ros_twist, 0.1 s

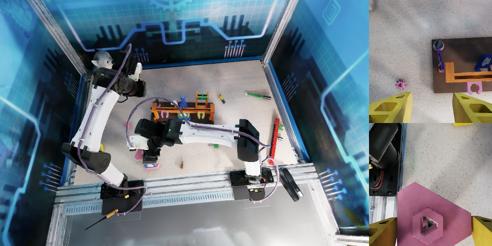R 118 171 177, 0 57 -82, 100 4 3, 63. L 341 174 311, 49 -8 -87, -17 -99 0, 34. Camera -185 9 982, 46 -2 -89, -9 -100 -2

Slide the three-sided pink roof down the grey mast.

right_twist: {linear: {x: -0.002, y: 0.002, z: 0.031}, angular: {x: 0.00, y: 0.00, z: 0.00}}
right_gripper: {position: 0.023}
left_twist: {linear: {x: 0.000, y: 0.000, z: 0.000}, angular: {x: 0.00, y: 0.00, z: 0.00}}
left_gripper: {position: 0.035}
